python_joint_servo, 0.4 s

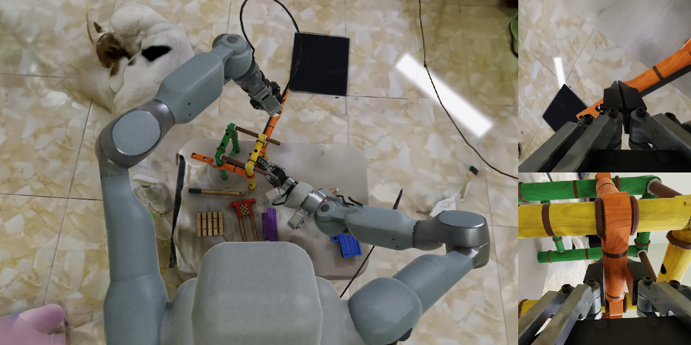R joints -8 39 -77 101 -28 -14 38, 484 6 123, 66 75 1, -1 -1 100, 20. L joints -40 -81 94 -52 -37 -28 57, 610 -74 171, -1 -43 -90, -51 78 -36, 2. Camera -4 -2 1285, 35 -1 -94, -1 -100 0
right.servo_j([-0.132, 0.687, -1.351, 1.763, -0.484, -0.243, 0.656])
right.gripper.move(0.020)
left.servo_j([-0.701, -1.418, 1.646, -0.914, -0.639, -0.491, 0.991])
left.gripper.move(0.002)

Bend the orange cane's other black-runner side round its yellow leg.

right.gripper.move(0.008)
left.servo_j([-0.543, -1.453, 1.549, -0.771, -0.638, -0.409, 0.975])
